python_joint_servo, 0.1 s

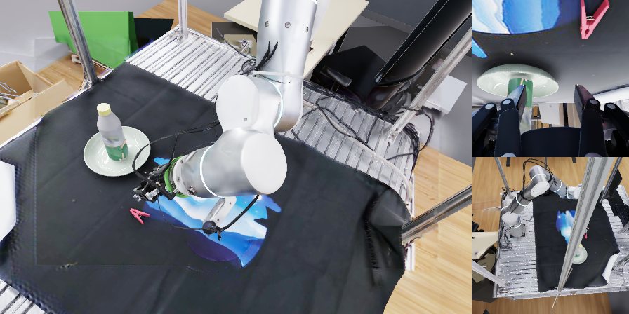R joints 4 -40 14 103 -55 24 -38, 644 -116 105, 1 -66 -75, 100 0 1, 50. Camera 919 226 800, -56 -21 -80, -50 86 12
arm.servo_j([0.066, -0.692, 0.238, 1.792, -0.959, 0.418, -0.661])
arm.gripper.move(0.050)

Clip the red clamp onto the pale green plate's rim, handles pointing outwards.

arm.servo_j([0.146, -0.802, 0.206, 1.737, -0.992, 0.388, -0.601])
